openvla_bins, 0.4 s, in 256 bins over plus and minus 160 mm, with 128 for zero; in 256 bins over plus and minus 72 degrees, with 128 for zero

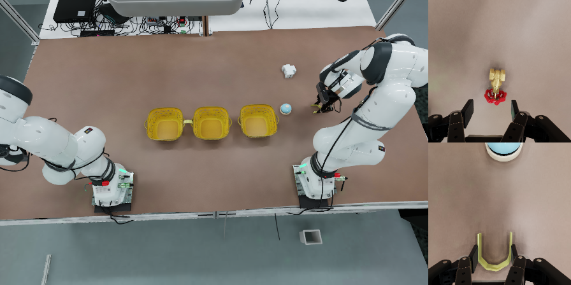R 611 -204 1350, -22 39 89, -12 -92 38, 50. L -787 7 1183, 35 14 93, -54 -78 32, 60. Camera 1197, -1 -37 -93

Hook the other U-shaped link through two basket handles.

125 123 117 128 128 128 28 128 128 128 128 128 128 173
